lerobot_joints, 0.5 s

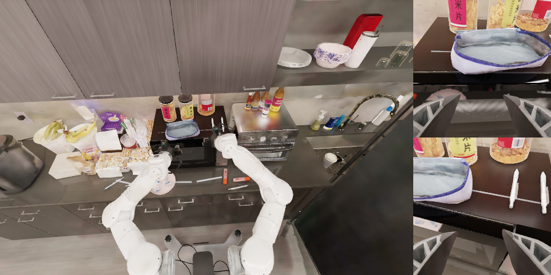R joints 4 -54 30 -91 137 55 -68, 591 -78 366, 75 26 -61, 30 -95 -4, 51. L joints 18 -48 -49 -111 -129 44 85, 565 146 344, 87 -9 -49, -7 -100 6, 51. Camera -96 -18 1129, 67 -4 -74, -6 -100 -1
{"right_j1.pos": 4.2, "right_j2.pos": -53.7, "right_j3.pos": 30.0, "right_j4.pos": -90.9, "right_j5.pos": 136.8, "right_j6.pos": 54.8, "right_j7.pos": -68.3, "right_grip.pos": 66, "left_j1.pos": 17.7, "left_j2.pos": -48.5, "left_j3.pos": -48.8, "left_j4.pos": -111.2, "left_j5.pos": -129.4, "left_j6.pos": 43.7, "left_j7.pos": 85.1, "left_grip.pos": 66}

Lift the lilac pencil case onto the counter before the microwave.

{"right_j1.pos": 16.0, "right_j2.pos": -80.2, "right_j3.pos": 18.5, "right_j4.pos": -52.7, "right_j5.pos": 127.8, "right_j6.pos": 53.9, "right_j7.pos": -61.2, "right_grip.pos": 52, "left_j1.pos": -13.3, "left_j2.pos": -62.3, "left_j3.pos": -25.0, "left_j4.pos": -65.5, "left_j5.pos": -144.4, "left_j6.pos": 50.1, "left_j7.pos": 88.0, "left_grip.pos": 52}
